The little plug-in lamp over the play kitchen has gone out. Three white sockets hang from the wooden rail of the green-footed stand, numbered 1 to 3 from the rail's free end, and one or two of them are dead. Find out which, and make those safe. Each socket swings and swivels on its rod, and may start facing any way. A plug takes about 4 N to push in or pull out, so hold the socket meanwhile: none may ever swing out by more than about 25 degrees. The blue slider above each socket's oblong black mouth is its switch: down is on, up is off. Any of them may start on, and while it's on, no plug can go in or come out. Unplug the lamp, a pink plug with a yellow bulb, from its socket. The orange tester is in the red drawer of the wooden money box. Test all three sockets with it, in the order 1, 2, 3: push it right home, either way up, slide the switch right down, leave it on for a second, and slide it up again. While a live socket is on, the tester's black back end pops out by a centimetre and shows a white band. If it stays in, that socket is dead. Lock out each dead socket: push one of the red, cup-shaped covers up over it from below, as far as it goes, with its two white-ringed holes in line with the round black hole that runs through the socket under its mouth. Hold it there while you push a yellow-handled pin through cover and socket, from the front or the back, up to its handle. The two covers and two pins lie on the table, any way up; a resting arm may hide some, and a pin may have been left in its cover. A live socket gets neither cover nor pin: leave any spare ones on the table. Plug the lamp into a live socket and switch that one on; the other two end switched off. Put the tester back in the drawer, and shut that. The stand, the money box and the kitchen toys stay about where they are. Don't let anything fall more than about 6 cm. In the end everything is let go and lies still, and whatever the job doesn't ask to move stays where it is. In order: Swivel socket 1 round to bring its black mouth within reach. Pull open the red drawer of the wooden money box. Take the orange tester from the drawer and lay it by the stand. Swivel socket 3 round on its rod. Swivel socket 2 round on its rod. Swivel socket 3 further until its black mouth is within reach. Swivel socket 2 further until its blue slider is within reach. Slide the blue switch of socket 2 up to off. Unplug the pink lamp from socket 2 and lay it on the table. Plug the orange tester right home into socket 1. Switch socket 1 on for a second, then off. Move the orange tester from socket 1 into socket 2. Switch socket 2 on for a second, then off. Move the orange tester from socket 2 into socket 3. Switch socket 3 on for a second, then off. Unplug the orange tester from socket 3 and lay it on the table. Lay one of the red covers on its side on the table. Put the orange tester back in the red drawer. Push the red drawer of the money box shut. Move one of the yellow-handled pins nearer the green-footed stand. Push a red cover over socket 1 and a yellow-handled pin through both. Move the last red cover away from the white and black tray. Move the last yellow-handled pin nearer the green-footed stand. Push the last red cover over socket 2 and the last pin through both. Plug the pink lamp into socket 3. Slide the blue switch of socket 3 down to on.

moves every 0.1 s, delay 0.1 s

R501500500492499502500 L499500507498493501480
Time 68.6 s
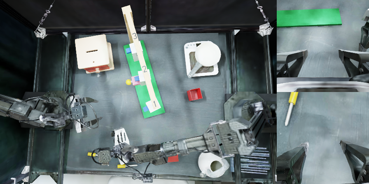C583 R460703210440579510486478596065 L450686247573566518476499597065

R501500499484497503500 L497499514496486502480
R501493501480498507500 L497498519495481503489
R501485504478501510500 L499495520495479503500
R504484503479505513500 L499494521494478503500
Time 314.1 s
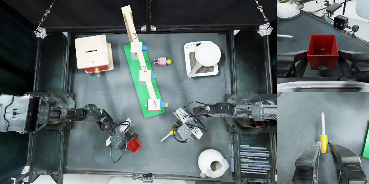C583 R533705223443569456440501580015 L489701208568542440568494573049

R516498540500513499490 L511496545501487494490
R512499526500509499490 L507497532500491496490
R510497526500509499490 L507498532500491497490
R510494529499510498490 L508499536501490496490
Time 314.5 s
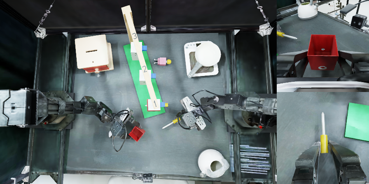C583 R536704233438569463450500586015 L493700219577538448560488579049

R510491539500513499490 L510499544501488495490
R508496527500509499490 L506501533500491497490
R507494525500508499490 L505502532500491497490
R506491527499509498490 L506502536501490496490
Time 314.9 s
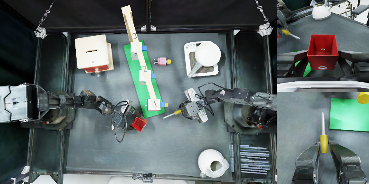C583 R538700243434569471460501592015 L496698230583534456551483584049

R504486536500512499490 L508503544501487495490
R501489527501508500490 L505503532500490497490
R498486527501508500490 L505503531500491497490
R496482530500510500490 L507502534501491496490
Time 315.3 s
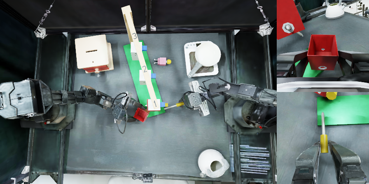C583 R539696252432570477470502595015 L498698241589530466541479589049

R496478536501513500490 L509501541501489495490
R495477538501513500490 L510500541501489495490
R493476538502513500490 L509500537501490495490
R493476538502512500490 L508500535501490495490
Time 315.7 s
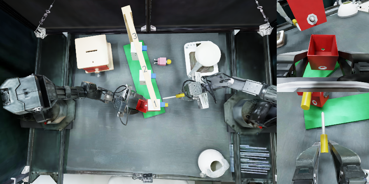C583 R537688264430570488486503599015 L501699254594526478529475592049

R485478535502511500490 L508500536501490495490
R478479534501511501490 L509499537501490495490
R478484527501509500490 L507500533500491495490
R487491517501505500490 L507500535501490495490
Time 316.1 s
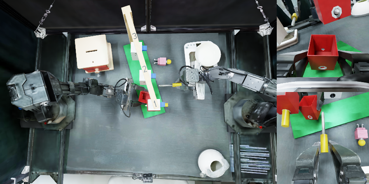C583 R532682274429570496497503600015 L504699263597521487519472594049

R493496508 L508500537501490495490
R497499504 L506500531501492496490
R497498504 L504500528500493496490
R497499503 L503498525500493496490
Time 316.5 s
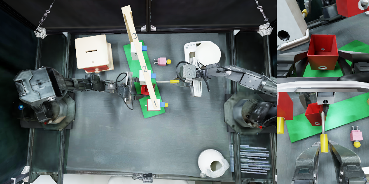C583 R530681276429571498500502600015 L506698273599516496509470595049

R497499503 L502498524501493497490
R498499503 L502498519501495497490
L501499517500496498490
L500499516500496498490
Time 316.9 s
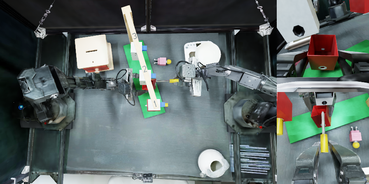C583 R529681277429570499500502600015 L507698278599514501504469595049

L500499516500496498490
L500498516500496498490
L500498515500496498490
L500499516500496498490
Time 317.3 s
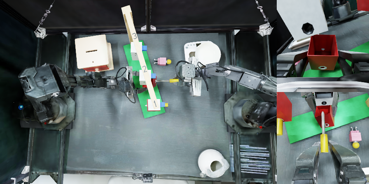C583 R529681277429570499500502600015 L508697281599512504500468595049

L500499513500497498490
L500499510
L499499508
L499500507
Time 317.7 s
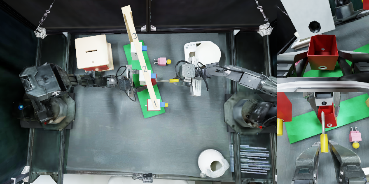C583 R529680277429570499500502600015 L508697283599511505498468595049

L499500507
L499500507
L499500505
L499499503
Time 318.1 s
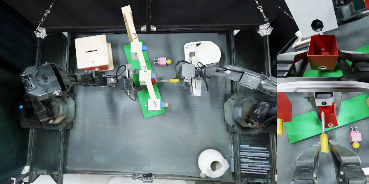C583 R529680277429570499500502600015 L508697284599510506497468595049

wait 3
L500497501
L500494501501500501490
L499491501
L499487501
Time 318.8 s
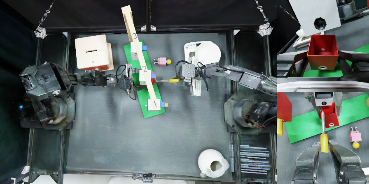C583 R529680277429570499500502600015 L508697285599511507497468595049

L499485499
L498484499
L498486498
L497487497
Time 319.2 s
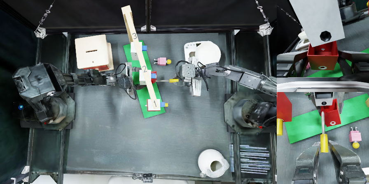C583 R529680277429570499500502600015 L508693285599511507497467594049

L496491494
L496493492
L496496489
L496496487
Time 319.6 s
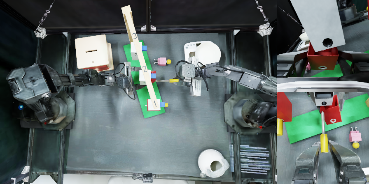C583 R529680277429570499500502600015 L507691285599511508496467594049

L496497488
L495496489
L493497492
L492496493
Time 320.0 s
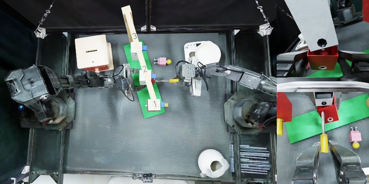C583 R529680277429570499500502600015 L505691283599511508496468595049

L492497493
L493497494
L495497495
L497497496
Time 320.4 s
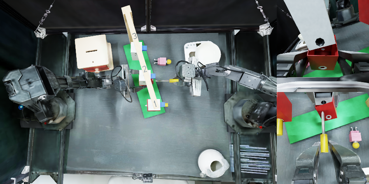C583 R529680277429570499500502600015 L503691282599511507496468595049

L498496497
L498497497
L498497497
L498498498
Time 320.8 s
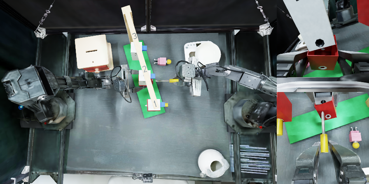C583 R529680277429570499500502600015 L503690281599511507497468595049

L499499498
hold
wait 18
L499499499500500503490
L498500500499500506490
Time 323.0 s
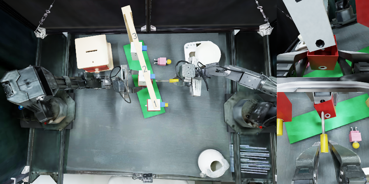C583 R529680277429570499500502600015 L503690281599512507497467594049

L497501500499499508490
L497501500498499508490
L496501499498499508490
L496501498498499508490
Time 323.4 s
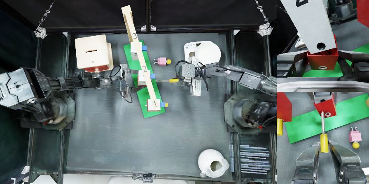C583 R529680277429570499500502600015 L502690281598519508499467594049

L497500498498499509490
L497501497497499509490
L498500497495499509490
L499499498495499508490
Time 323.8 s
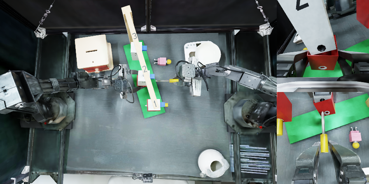C583 R529680277429570499500502600015 L500690280595532508501471596049

L500497498494499508490
L502496497493499507490
L503496498493499505490
L504496499494500503490
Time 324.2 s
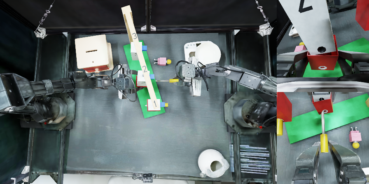C583 R529680277429570499500502600015 L499690279591540507502478598049

L504495500495500502490
L504495501495499502490
L503496501495499502490
L504494502495499502490
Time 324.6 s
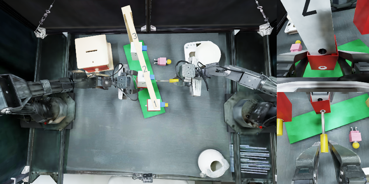C583 R529680277429570499500502600015 L499690278590544503503486599049

L503494503494499502490
L503494504494499501490
L503495505495499501490
L503494505495499501490
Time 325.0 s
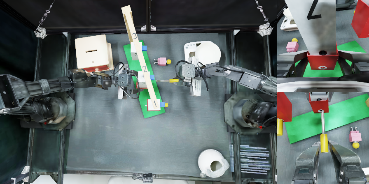C583 R529680277429570499500502600015 L499689277588547500504494600049

L503494505495498501490
L503493506494498500490
L504495506497499500490
L504495507
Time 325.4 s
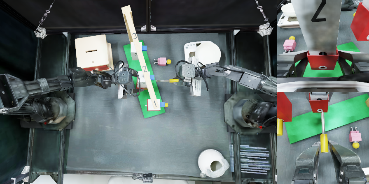C583 R529680277429570499500502600015 L499688276587548497503501600049

L504495506
L504495506
L503496506
L502497506
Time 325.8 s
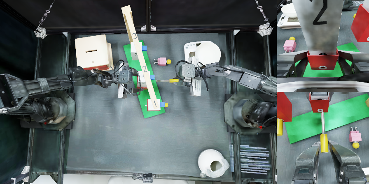C583 R529680277429570499500502600015 L499687277588548497503501600049

L501499504
L501499502
hold
hold
